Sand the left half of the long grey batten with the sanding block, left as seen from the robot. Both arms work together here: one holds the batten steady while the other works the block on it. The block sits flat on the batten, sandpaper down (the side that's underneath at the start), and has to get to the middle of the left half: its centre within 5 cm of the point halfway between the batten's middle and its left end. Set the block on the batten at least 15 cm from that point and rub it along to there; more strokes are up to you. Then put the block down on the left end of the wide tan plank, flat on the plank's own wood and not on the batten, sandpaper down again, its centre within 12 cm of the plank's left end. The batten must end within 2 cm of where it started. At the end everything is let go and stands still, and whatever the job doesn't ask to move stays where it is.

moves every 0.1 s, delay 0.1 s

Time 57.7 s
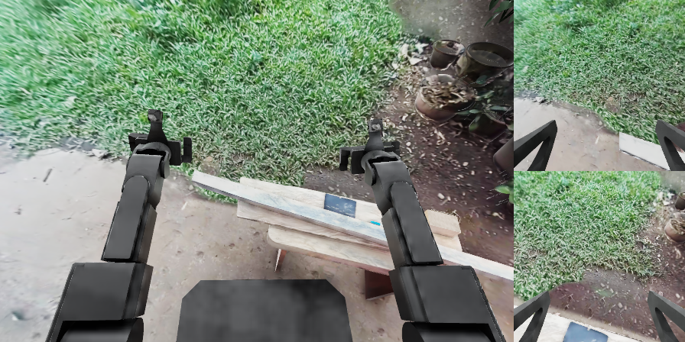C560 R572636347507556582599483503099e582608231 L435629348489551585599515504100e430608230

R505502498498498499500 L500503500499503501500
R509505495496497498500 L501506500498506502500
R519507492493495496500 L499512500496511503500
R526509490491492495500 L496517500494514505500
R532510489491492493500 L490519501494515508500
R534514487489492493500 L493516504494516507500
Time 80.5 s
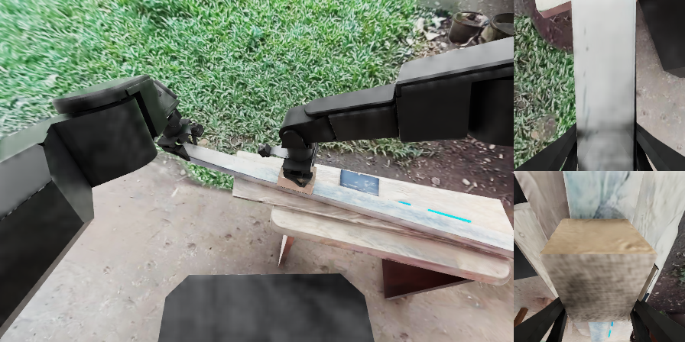C560 R528637323526596486529506595058e574542310 L447651349535592483468495405047e445556304

R486501504
R485502503
R485502503
R484503502
R484503501
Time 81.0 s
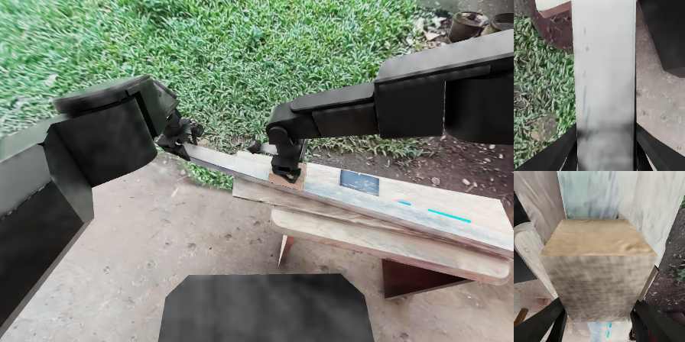C560 R523637326527595487530504595058e568543311 L447651349535592483468495405047e445556304

R488503499e488499502
R490503498e489498502
R491502500
R491502501
R491502500
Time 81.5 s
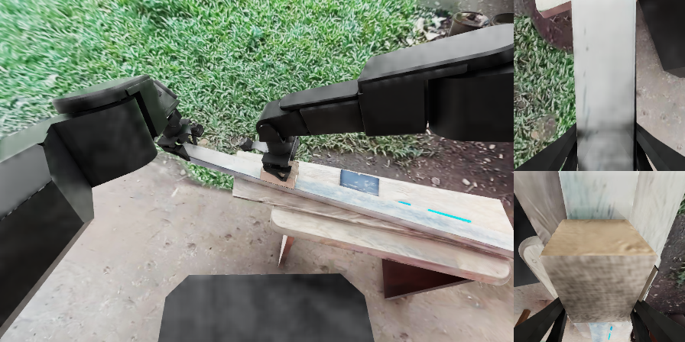C560 R517637327526596487530505595058e563543311 L447651349535592483468495405047e445556304

R493502499
R493502499
R494502499
R496502498
R499502497
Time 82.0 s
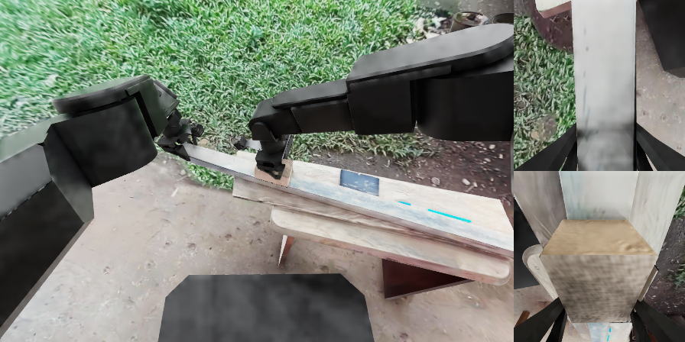C560 R514637328526596487530505595058e559543311 L447651349535592483468495405047e444556304

R500503496
R500502496
R500502496
R500502496
R500503497
R501503498
R501502497
R501502497
R500502498
R499502498
R500502498
R500502498
R500502498
R500502498
R500502498
R500502498
R499493498
R499483498
R488481495
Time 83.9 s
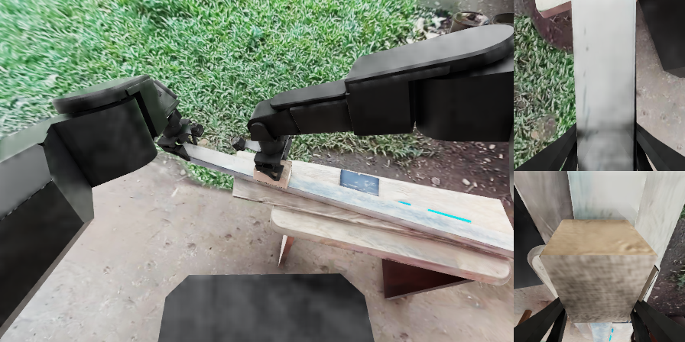C560 R513637324526595484529508595058e558543311 L447651349535592483468495405047e444556304

R482482499
R471484498502499502500
R463486495502499502500e474489503
R461488492e470491503
R465490494503497501500
